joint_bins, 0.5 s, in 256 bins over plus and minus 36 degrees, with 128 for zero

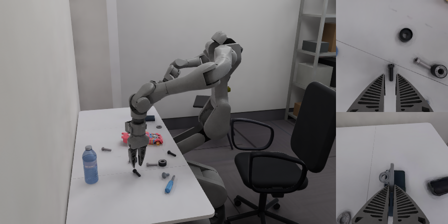R joints -124 -66 23 -136 100 -45 -45, 428 -314 81, 58 4 -81, 6 -100 -1, 9. L joints -1 73 103 -90 -25 41 -59, 502 428 64, 6 -11 -99, -86 -50 0, 29. Camera 485 1786 829, -10 -93 -34, -99 10 0

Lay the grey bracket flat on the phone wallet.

117 125 138 129 143 130 116 0 128 128 128 128 128 128 128 64
